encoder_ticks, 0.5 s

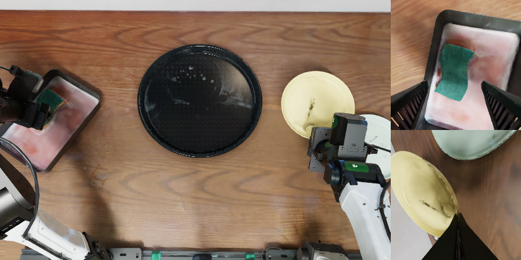R joints -5 68 37 -26 1 90, 292 -280 107, 54 -8 -83, -83 8 -55, 2. L joints 33 113 80 -38 16 52, 387 455 78, 41 -5 -91, -33 -94 -9, 85. Camera 49 17 885, 33 1 -94, 1 -100 0
1994,2818,2465,1757,2058,3071,2,2422,3329,2955,1611,2230,2638,85

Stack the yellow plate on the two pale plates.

1679,2762,2391,1778,2058,3074,0,2429,3361,2982,1598,2255,2668,84
